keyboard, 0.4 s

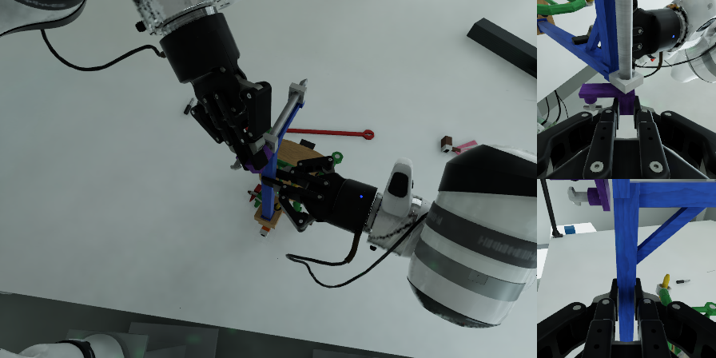R 10 429 220, -88 18 45, 45 -1 89, 17. L -17 320 190, 39 72 -58, 67 -65 -36, 18. Camera 756, 1 89 45, 100 -1 0

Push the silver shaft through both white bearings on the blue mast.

R> x16 L> d1 w1 x18
